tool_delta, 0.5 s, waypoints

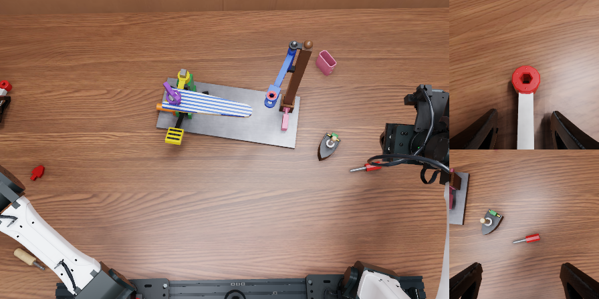R 341 680 253, 3 89 45, 100 0 -6, 69. L -585 894 450, 17 69 70, 97 1 -25, 44. Camera 912, 0 95 33, 100 0 0

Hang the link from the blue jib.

R501500500500500500501 L499500500500501500456
